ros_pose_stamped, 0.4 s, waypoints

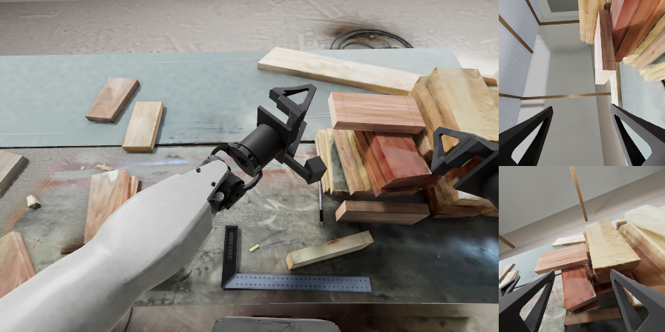R 456 -246 282, 94 0 -34, -11 -95 -31, 89. L 535 -7 268, 74 -68 -1, 2 4 -100, 89. Camera 219 67 613, 49 5 -87, 4 -100 -4
right_pose: {position: {x: 0.4557, y: -0.2464, z: 0.2823}, orientation: {x: -0.806, y: 0.135, z: -0.569, w: 0.095}}
right_gripper: {position: 0.0891}
left_pose: {position: {x: 0.5348, y: -0.0066, z: 0.2680}, orientation: {x: -0.270, y: 0.657, z: -0.638, w: 0.298}}
left_gripper: {position: 0.0890}

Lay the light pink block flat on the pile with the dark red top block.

left_pose: {position: {x: 0.5338, y: -0.0062, z: 0.2631}, orientation: {x: -0.276, y: 0.661, z: -0.633, w: 0.293}}
left_gripper: {position: 0.0900}
